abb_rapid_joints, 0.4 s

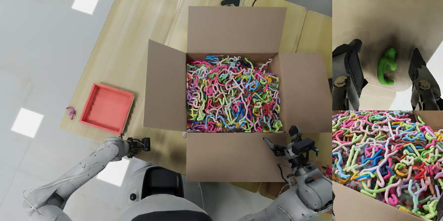R joints -95 -70 149 -118 -13 -48 74, 356 -447 334, 89 37 -26, 38 -92 -1, 121. L joints 64 -43 -34 -106 60 -36 -57, 278 166 7, 3 -26 -97, -100 -7 -1, 51. Camera 295 6 1123, 17 -1 -99, 1 -100 1
T_ROB_R: MoveAbsJ [-94.6,-70.0,149.0,-117.7,-13.2,-48.2,73.7], vmax, fine, tool0;
T_ROB_R: g_MoveTo 120.6;
T_ROB_L: MoveAbsJ [63.9,-43.2,-34.1,-106.0,60.0,-36.2,-56.8], vmax, fine, tool0;
T_ROB_L: g_MoveTo 51.2;

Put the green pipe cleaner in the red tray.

T_ROB_L: MoveAbsJ [64.0,-43.1,-34.1,-105.9,60.1,-36.2,-56.2], vmax, fine, tool0;
T_ROB_L: g_MoveTo 34.2;
